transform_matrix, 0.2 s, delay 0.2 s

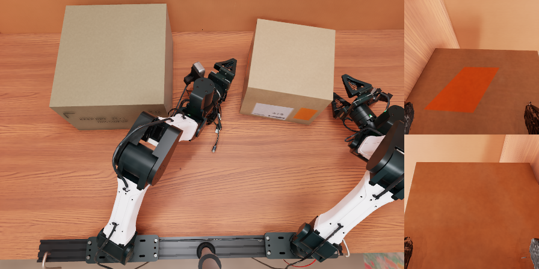R 455 -405 113, 91 41 -9, -8 -5 -100, 92. L 521 -69 106, 81 -55 -19, 14 -14 98, 92. Camera 26 32 919, 33 -1 -94, -2 -100 1
right matrix: 0.415 -0.078 0.906 0.455 -0.910 -0.052 0.412 -0.405 0.015 -0.996 -0.092 0.113; gripper: 0.092
left matrix: 0.570 0.135 0.810 0.521 0.820 -0.144 -0.553 -0.069 0.042 0.980 -0.193 0.106; gripper: 0.092

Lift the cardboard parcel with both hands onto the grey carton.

right matrix: 0.441 -0.096 0.892 0.475 -0.895 0.034 0.446 -0.400 -0.073 -0.995 -0.071 0.104
left matrix: 0.640 0.151 0.753 0.538 0.765 -0.038 -0.643 -0.087 -0.068 0.988 -0.140 0.105
